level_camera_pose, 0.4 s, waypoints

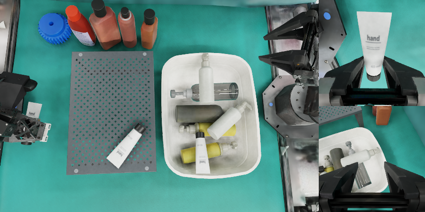R 252 416 207, -68 68 26, 35 -1 94, 45. L -328 615 44, -8 100 0, 98 7 -16, 27. Camera 691, 5 98 18, 100 -5 0
R563604302432568526535499594045 L418654261492600500598507484027

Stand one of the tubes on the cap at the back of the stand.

L435631278511591541598498479000
